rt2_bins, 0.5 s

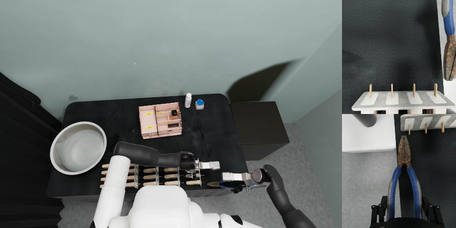R 194 -370 114, 0 28 -96, 100 -5 -1, 65. L 276 -172 38, 1 -26 -96, -100 -2 -1, 62. Camera 54 -21 1227, 47 -1 -88, -2 -100 0

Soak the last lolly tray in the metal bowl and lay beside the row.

0 137 140 126 128 128 128 64 128 128 128 128 128 128 180
